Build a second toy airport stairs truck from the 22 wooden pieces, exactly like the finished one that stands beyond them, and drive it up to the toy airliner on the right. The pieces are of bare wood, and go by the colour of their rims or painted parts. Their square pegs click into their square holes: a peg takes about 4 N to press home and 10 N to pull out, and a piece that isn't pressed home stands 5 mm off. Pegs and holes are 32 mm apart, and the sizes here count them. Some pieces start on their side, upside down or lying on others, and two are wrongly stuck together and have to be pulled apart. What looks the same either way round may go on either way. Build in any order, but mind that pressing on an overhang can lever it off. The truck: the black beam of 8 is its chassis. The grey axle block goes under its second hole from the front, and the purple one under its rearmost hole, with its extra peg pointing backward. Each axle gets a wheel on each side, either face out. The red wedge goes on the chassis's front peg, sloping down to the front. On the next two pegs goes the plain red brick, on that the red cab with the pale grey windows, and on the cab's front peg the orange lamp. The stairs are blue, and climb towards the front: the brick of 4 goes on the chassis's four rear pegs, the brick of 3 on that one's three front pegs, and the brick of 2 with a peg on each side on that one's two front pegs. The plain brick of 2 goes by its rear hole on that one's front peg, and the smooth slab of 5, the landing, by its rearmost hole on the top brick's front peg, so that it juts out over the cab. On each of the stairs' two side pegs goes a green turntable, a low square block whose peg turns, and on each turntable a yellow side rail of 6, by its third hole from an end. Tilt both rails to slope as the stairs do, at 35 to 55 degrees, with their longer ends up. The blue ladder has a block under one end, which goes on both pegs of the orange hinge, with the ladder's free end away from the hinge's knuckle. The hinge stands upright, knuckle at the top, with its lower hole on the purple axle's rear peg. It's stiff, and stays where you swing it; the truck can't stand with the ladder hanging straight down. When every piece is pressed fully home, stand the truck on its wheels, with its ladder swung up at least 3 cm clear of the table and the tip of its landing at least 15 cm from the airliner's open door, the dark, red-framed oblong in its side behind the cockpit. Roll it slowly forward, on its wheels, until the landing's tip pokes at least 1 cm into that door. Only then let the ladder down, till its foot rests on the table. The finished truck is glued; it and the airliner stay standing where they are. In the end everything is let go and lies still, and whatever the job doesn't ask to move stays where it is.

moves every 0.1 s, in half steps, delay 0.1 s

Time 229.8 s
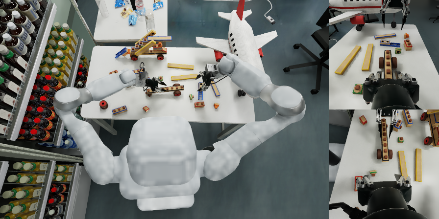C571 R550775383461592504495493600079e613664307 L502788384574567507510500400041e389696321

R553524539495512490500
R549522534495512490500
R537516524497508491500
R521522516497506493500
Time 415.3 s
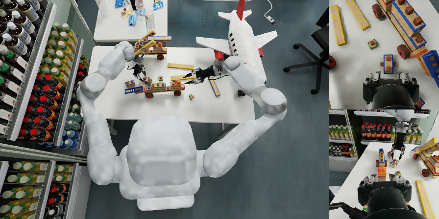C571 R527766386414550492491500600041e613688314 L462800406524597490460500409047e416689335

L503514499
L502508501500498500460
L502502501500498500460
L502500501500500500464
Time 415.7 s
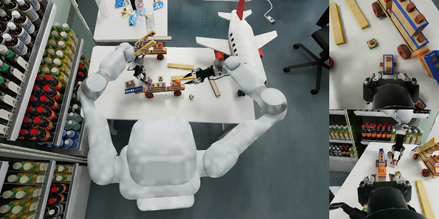C571 R527766386414550492491500600041e613688314 L462802406524597490460500408031e416691335

L502500501500500500470
L502500501500500500470
L502500501500500500470
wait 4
R525514487503498485506 L500482500501496498490
R550530478506494468506 L500466500503492495490
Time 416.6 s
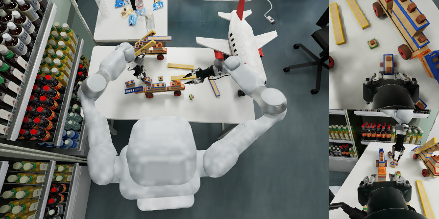C571 R529768386416554492491500600043e614687313 L462801406524597490461500408031e415690334

R535518482504496479505 L499470502505496496490
R532518483502496482500 L501472498507490493490
R551534476502496475500 L504468493512482489490
R551530476503496476500 L498464492511482486490e426476464
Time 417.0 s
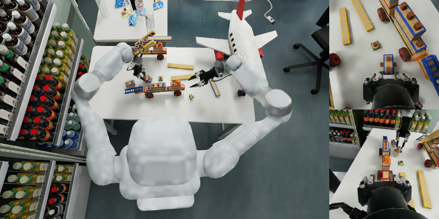C571 R539773382428569492487499599048e616683310 L462795407530595499471508405031e407685331

R548532474503496476500 L505462482510486485490e426482460
R552538471503494473500 L507462478512484484490
R546534473502494475500 L504462479511484486490
R521548478502496478500e506508494 L506460473510484485490
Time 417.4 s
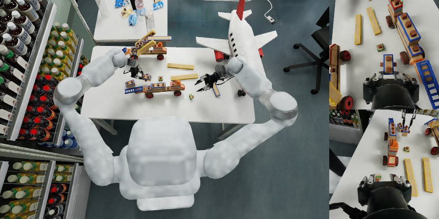C571 R550780377442581491483499599048e618681307 L461788404539592511484518403031e392681322

R502564478501496479500e498516506 L504456472512480481490
R492556476500496486500 L502464475510484485490
R494526487500496493500 L503462469509484482490
R497508493 L506452468512480477490
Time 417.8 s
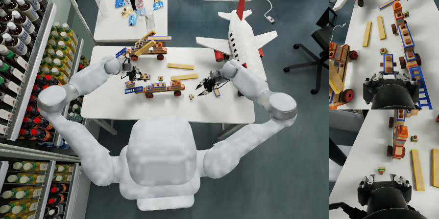C571 R550788375450586492482499598048e618682307 L461782400546586521498525403031e381680312

R498504496 L499448461512476474490
R499504497 L505448458512478474490e432530414
R499504497 L505448458513480473490e437536412
R499504497 L505450458512480470490
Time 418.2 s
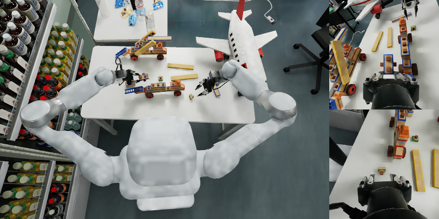C571 R550789375451587491481499598048e618682307 L460771393556573540522533408031e367684296

L505472470506488483490
L505476474505490484490
L504466479507488481490
L499470476506488483490
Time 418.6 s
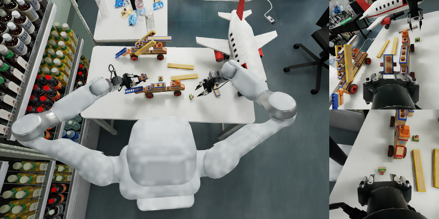C571 R550789375451587491481499598048e618682307 L460764388561562549536533413031e361688284

L504480483504494491490
L503484488504496491490
L500482488505494489490
L499486487504494491490
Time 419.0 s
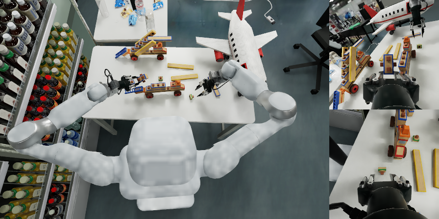C571 R550789375451587491481499598048e618682307 L460761385563556554542533416031e358690278

L502486489503494492490
L501484491504494491490
L502484489504496491490
L499488490503496492490
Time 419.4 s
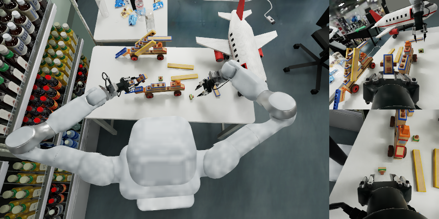C571 R550789375451587491481499598048e618682307 L460759384564552557547532418031e357691274

L502492494
L501496498
L500496500
hold
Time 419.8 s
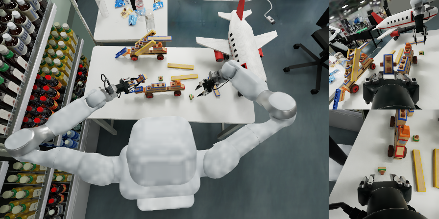C571 R550789375451587491481499598048e618682308 L460757383565549558549532419031e357692272

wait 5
R491516496
R482532495
R485526493
R489522495
R487522499
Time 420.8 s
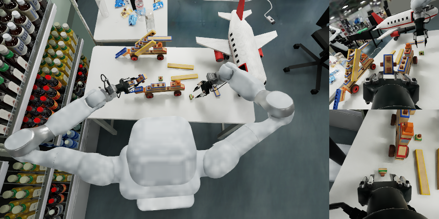C571 R547794374451587491481499598048e617684310 L460757383565549558549532419031e357692271

R486522496
R491518496
R492514497
R492514497
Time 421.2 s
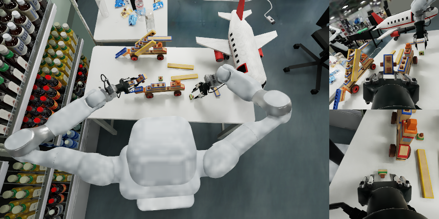C571 R545798373451587491481499598048e616685311 L460757383565549558549532419031e357692271

R494512498
R494512498
R493512500
R497506501500502500460
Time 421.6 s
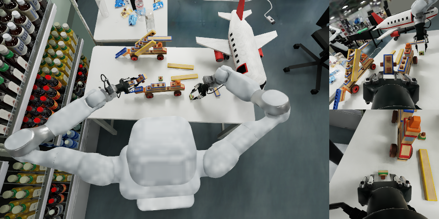C571 R543801373451587491481499598048e615686312 L460757383565549558549532419031e357692271

R502502501500502500460
R502498501499502502464
R502498501499500502470
R503498502500500500470
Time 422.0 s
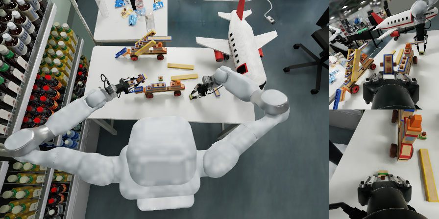C571 R543801373451587491481500598031e615686313 L460757383565549558549532419031e357692271

R502498504500502500470
hold
hold
hold
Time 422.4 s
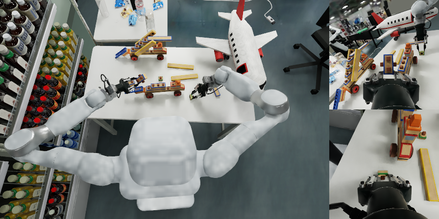C571 R543801373451587491482500598031e615686312 L460757383565549558549532419031e357692271

hold
R499480502499504502490
R499460502498508503490
R477446499496520509490
R456442495491530513490
R435448489490530515490
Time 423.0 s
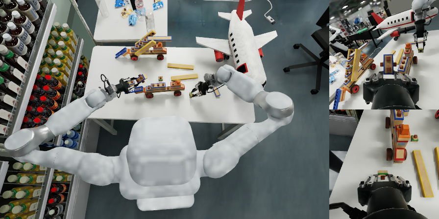C571 R541793373446584494493502600030e617684309 L460757383565549558549532419031e357692271

R423452491490528515490
R423460486489526517490
R429464488490524515490e512520484
R451478488491518511490e509522489
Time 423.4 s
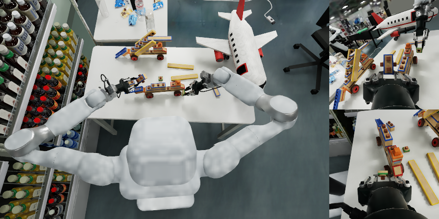C571 R525783373436577502517511598030e620685305 L460757383565549558549532419031e357692271

R444476488490516512490
R437474491489522514490
R448480488491516511490
R449482484491514511490
